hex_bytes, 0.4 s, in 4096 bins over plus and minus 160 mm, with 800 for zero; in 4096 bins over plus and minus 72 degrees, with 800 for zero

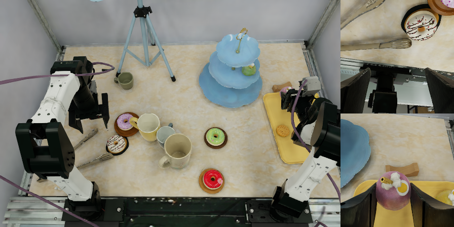R 420 894 589, -10 15 98, 100 -1 10, 44. L -293 834 425, 0 100 -5, 98 1 20, 79. Camera 979, -3 87 49, 100 4 0

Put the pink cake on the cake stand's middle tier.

9F454B69C8787B97EB8A98008008008008008001CD
